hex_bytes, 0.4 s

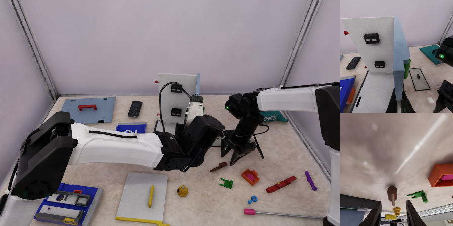R 207 621 483, -31 93 -20, 51 -1 -86, 37. L 79 467 509, 13 26 96, 99 -1 -13, 6. Camera 664, 0 65 76, 100 0 0

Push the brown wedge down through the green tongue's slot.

7CF7F28C581C80481196B800800800800800800FFF
